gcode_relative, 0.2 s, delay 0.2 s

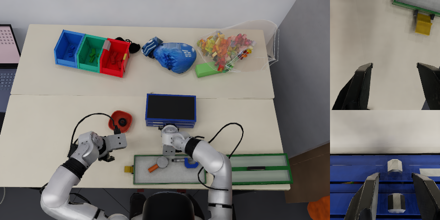R 375 -6 50, 49 -1 -87, 2 100 0, 33. L 254 207 106, 2 -24 -97, -96 -27 5, 45. Camera 63 20 1018, 37 0 -93, 3 -100 2

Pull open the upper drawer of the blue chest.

T1 G91 G1 X-0.6 Y0.1 Z5.2 A0.1 B1.0 C0.0 S33.6
T2 G91 G1 X0.0 Y0.0 Z0.0 A0.0 B0.0 C0.0 S45.2
